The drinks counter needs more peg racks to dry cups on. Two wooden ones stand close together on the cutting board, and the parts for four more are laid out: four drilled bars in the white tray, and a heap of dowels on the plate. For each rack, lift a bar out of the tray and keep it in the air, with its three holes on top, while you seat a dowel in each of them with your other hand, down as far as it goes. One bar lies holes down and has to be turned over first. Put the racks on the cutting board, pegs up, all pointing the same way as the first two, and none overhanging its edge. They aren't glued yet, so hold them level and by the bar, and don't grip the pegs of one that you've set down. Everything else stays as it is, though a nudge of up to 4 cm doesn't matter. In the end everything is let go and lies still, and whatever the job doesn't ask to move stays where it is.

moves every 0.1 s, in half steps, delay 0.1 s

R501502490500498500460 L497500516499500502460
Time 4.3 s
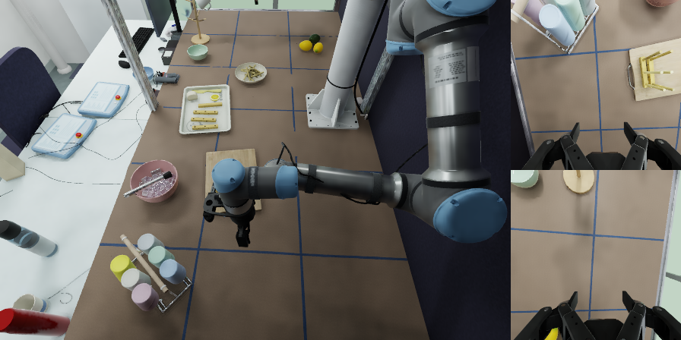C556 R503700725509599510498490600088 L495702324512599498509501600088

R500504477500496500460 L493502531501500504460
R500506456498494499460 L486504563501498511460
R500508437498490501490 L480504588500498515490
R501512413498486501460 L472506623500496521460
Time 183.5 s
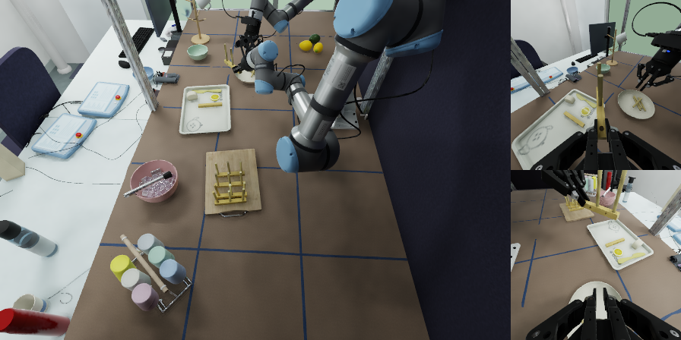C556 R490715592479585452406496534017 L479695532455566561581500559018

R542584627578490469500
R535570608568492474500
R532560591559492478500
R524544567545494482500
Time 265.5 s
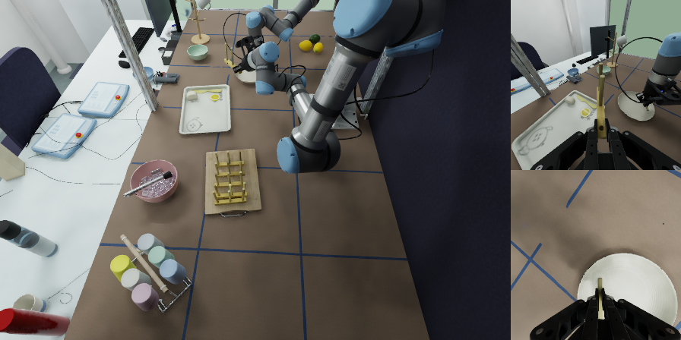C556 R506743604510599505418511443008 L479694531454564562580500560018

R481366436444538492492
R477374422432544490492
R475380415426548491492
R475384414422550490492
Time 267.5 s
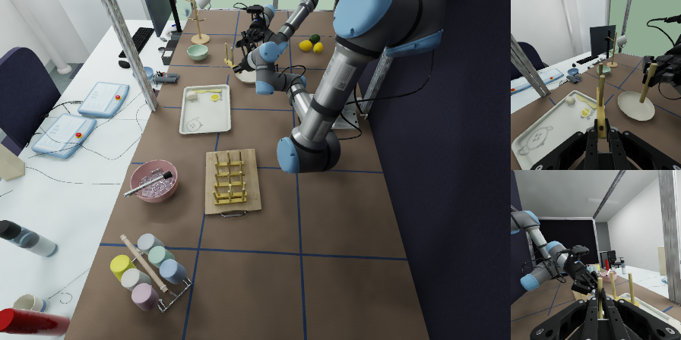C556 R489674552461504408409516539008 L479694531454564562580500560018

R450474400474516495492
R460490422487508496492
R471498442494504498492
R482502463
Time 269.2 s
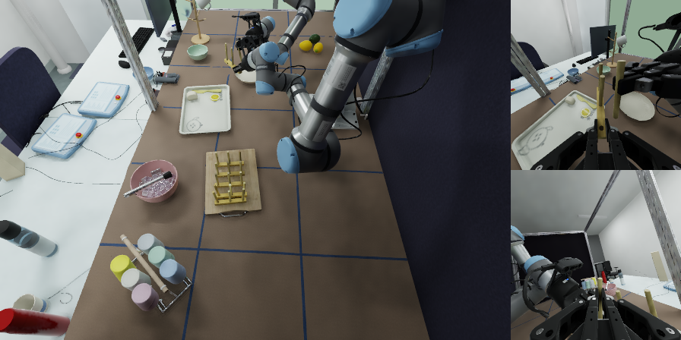C556 R481670536453492412414524544008 L479694531454564562580500560018

R470508475505498497492
R467512471506498495492
R477522472
R488530478
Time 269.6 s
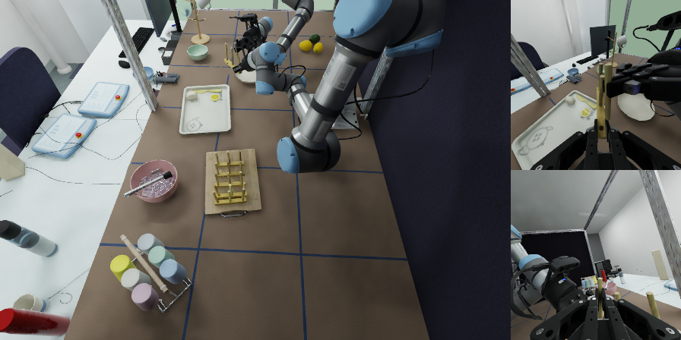C556 R478672533453494412414525544008 L479694531454564562580500560018

R497532482
R504532487
R506526487
R505520491
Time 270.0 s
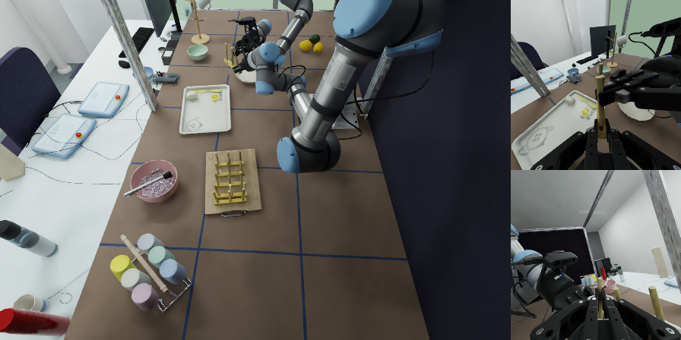C556 R477675531454496412414525544008 L479694531454564562580500560018

R504516493
R501512496
R501510498
R499508498
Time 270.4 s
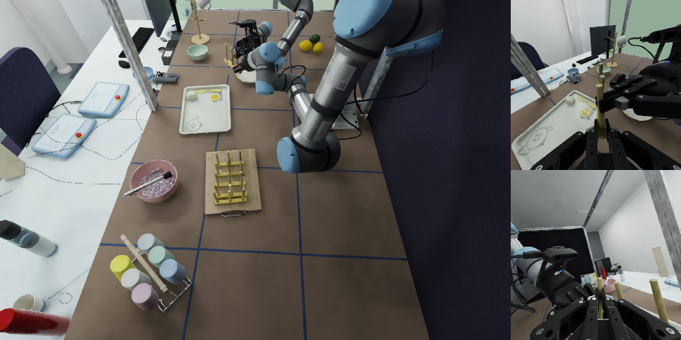C556 R478678530454496412414525544008 L479694531454564562580500560018

R498506499
R498504499
R498502499
R496502501
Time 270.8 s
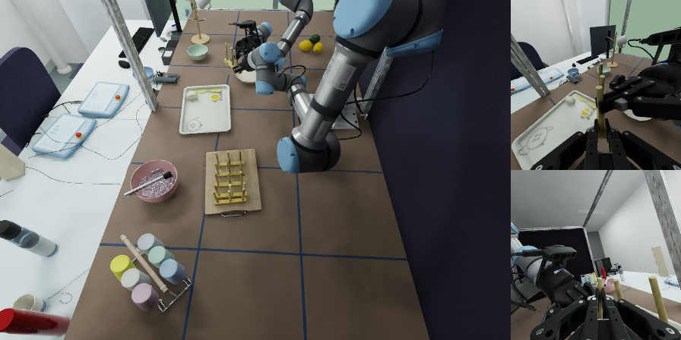C556 R477678531454496411414525544008 L479694531454564562580500560018

R496502501
R496504501
R495504503
R495502503
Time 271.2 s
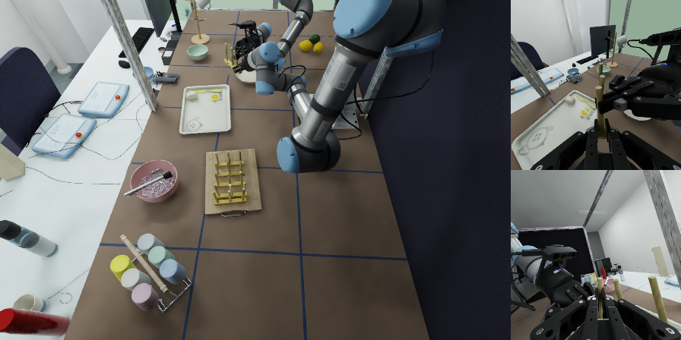C556 R477679531454495411414525544008 L479694531454564562580500560018

hold
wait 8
R502500499501500504492
R506500495504500507492
R508500494509500511492
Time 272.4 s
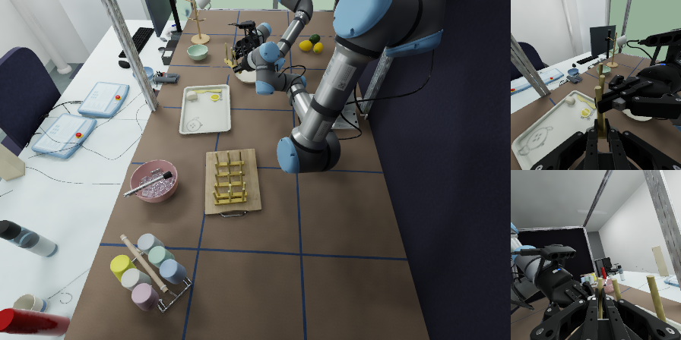C556 R477679531454496411414525544008 L479694531454564562580500560018

R511500491514500517492
R514502489518500518492
R515504490519500520492
R515506490517500520492
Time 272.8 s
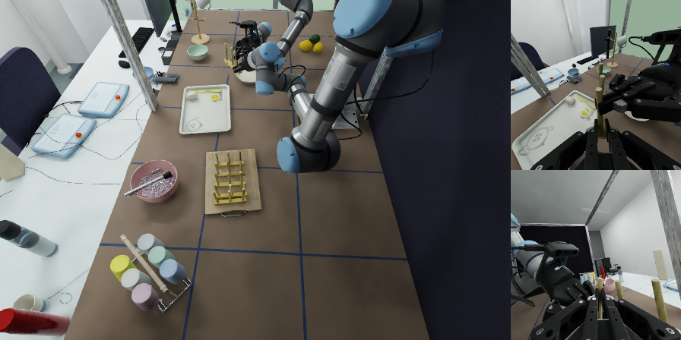C556 R477679530454497411412517545008 L479694531454564562580500560018

R515506490517500520492
R513508491516500517492
R513508491514500517492
R510508493511500512492
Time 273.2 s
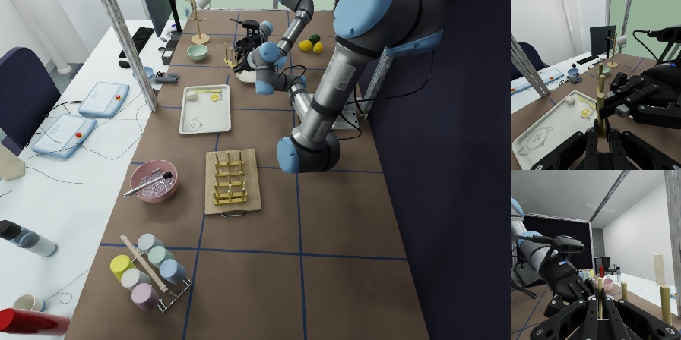C556 R479679529454499411411507546008 L479694531454564562580500560018

R507508496507500506492
R505508497
R505506497
R504504499
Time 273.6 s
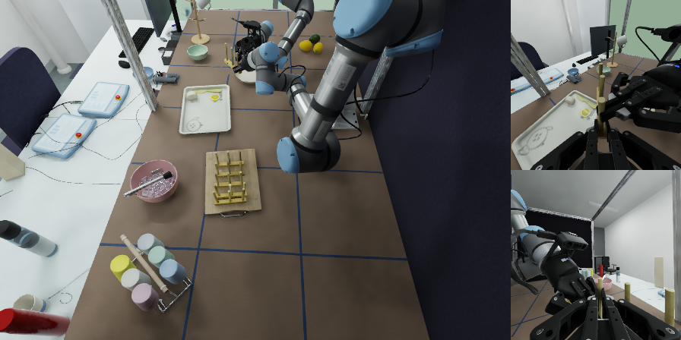C556 R479680528454501411411502546008 L479694531454564562580500560018

R504504499
R504504499
R504504499
R502504499
R502504499
R502504499
hold
R502504499500500500514
R502504499500500500508
R502502499500500500508
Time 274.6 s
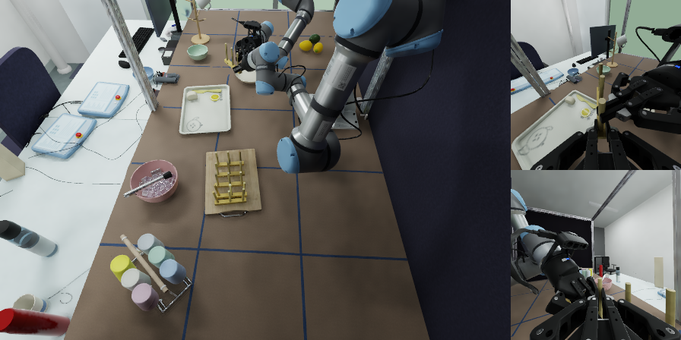C556 R480680528454501411411502546008 L479694531454564562580500560018

R502502499502500501508
hold
hold
hold
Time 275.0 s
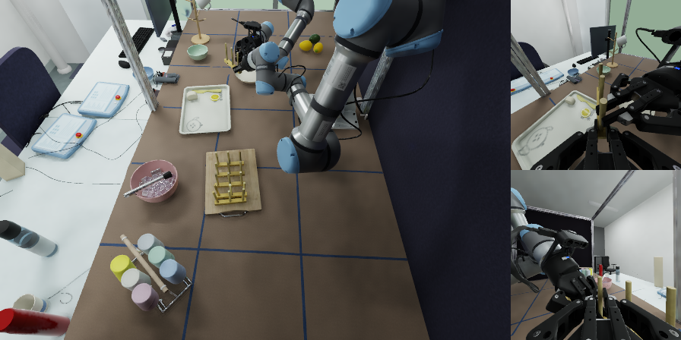C556 R480681528454501411411502546016 L479694531454564562580500560018

hold
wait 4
R502502509
R506502516
R518500537
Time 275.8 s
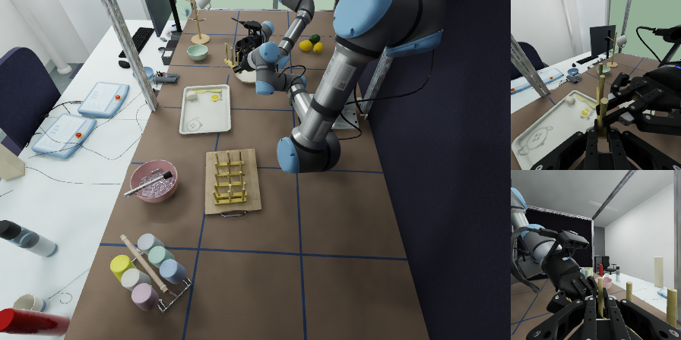C556 R480680528454501411411501546016 L479694531454564562580500560018

R527500556
R539506587508500494500
R546512612518500489500
R545526632539500480500 L500504494
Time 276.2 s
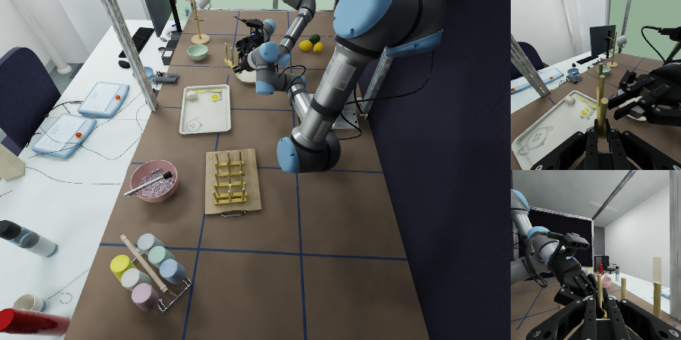C556 R483681535454503411411501546016 L479694531454564562580500560018

R538534647557500471500 L499508489500498500490
R534544654569500464500 L500512477500494500490
R533548658578500460500 L501514467500490500490
R532552661581500457500 L504528451500484500490
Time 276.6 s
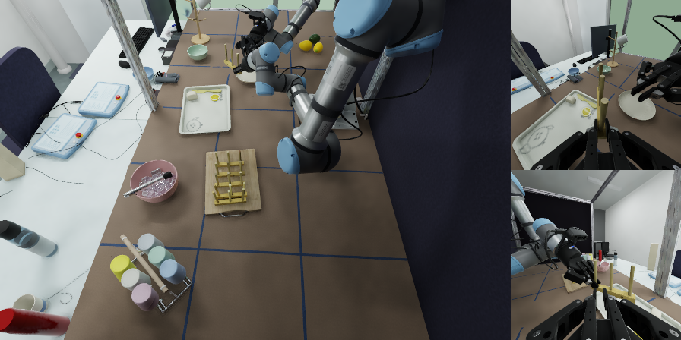C556 R488685551456526414411501546016 L478695530453564561579500561018

R532552661584500456500 L505540439500480500490
R533552664584502454500 L507552421500476500490
R533552664584502454500 L506558408500472500490
R535550666584502454500 L507562390502466501490
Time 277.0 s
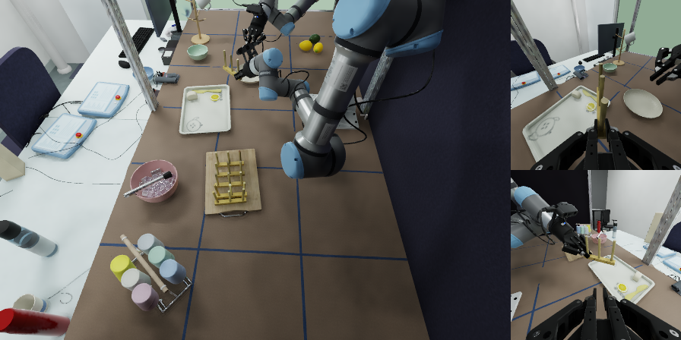C556 R492692570464561430411501546016 L479699523449564557574500567018

R535550666584502454500 L509562378502462501490
R535548666584500456500 L508564359502456501490
R535548666584500456500 L510564346501452502490
R534544654579500459500 L509564334499448502490
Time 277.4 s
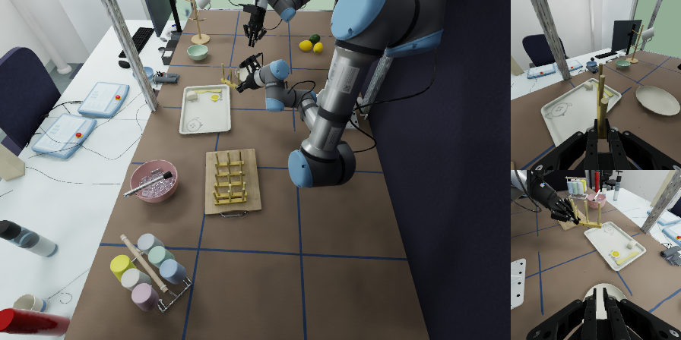C556 R495698589477587457412500547016 L479707509440564549563500578018

R532538641572500461500 L507564327499446502490
R526530616560500467500 L506564323499444502490
R523524599550500473500 L505564320500442500490
R517516572537500480500 L504564322502442501490
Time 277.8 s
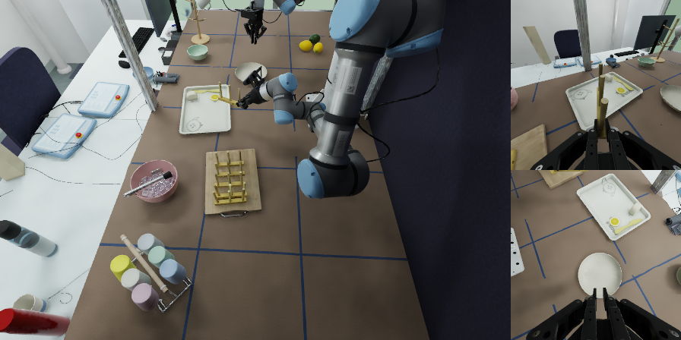C556 R499704606493599486412500547016 L480715488431563534544500590018

R510510551527500487500 L504562324501444502490
R506506531517500492500 L502562336501448502490
R501502517509500496500 L500562344501450502490
R499500510 L499564360499456502490
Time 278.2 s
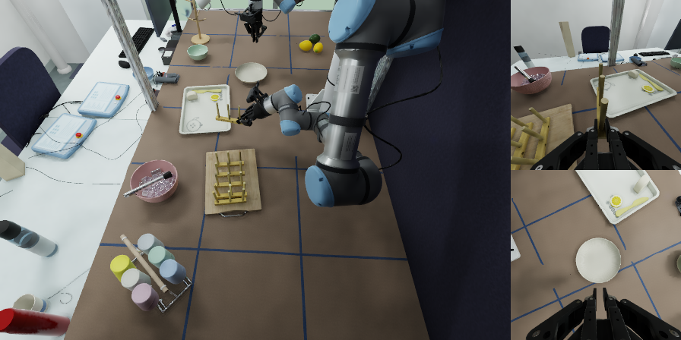C556 R501706614500600499412500547016 L480723467424563517522500598018

R499500504 L500564373500460500490
R498498501 L499566389500464500490
L500568400500468500490
L499568418500474500490
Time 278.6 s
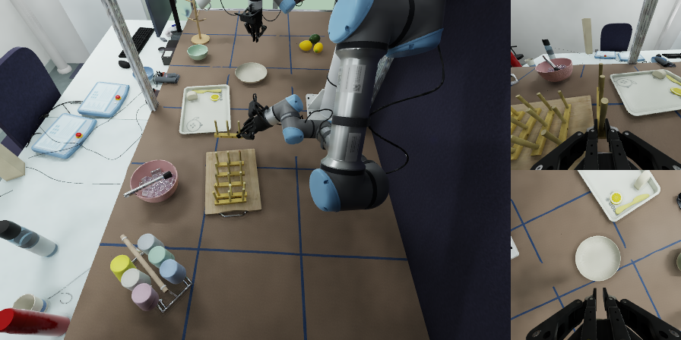C556 R501706614500600500412500547016 L479730451422563503504500600018

L499568431500478500490
L501568448500484500490
L501568461500488500490
L501564475500492500490
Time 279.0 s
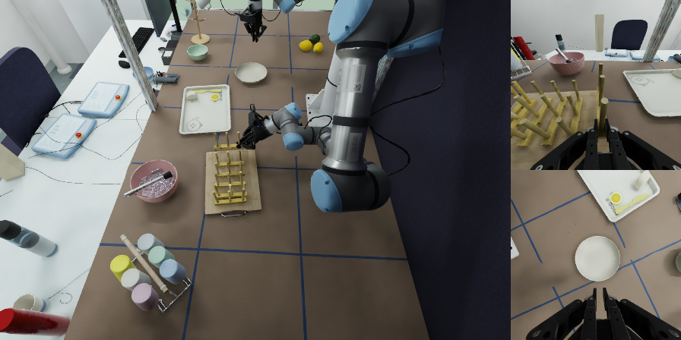C556 R501705614500600500412500547016 L479738443422563496494500600018

L502560486
L502548494
L501540498
L502530501
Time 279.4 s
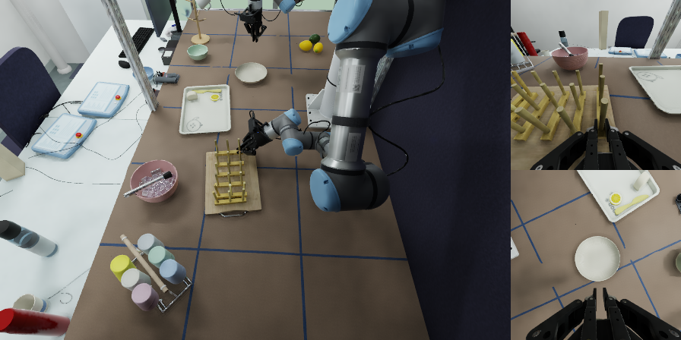C556 R500705614500600500412500547016 L479745440422563494492500600018

L502524501
L502516501
L502510501
L502506501
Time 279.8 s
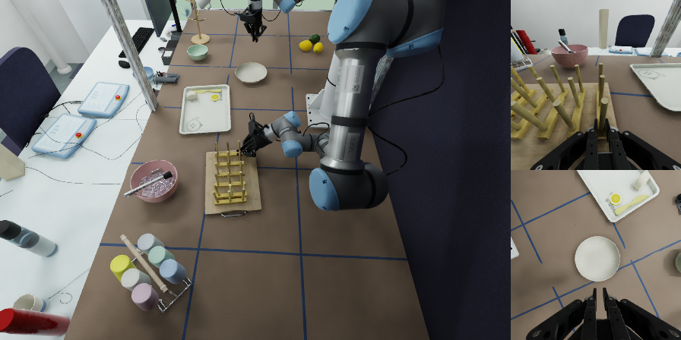C556 R500705614500600500412500547016 L479748440422563494491500600018

L502504501
hold
hold
hold
L502504501
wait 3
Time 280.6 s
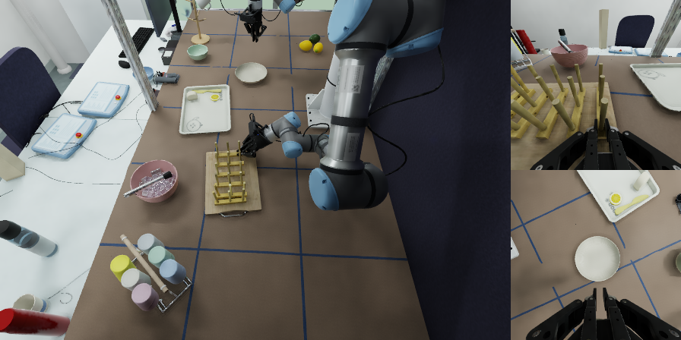C556 R501705614500600500412500547016 L479748440422562494491499600018

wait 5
L502504499498502499514
L502504499498502499514
L502504499498500499514
L502504499498500499514
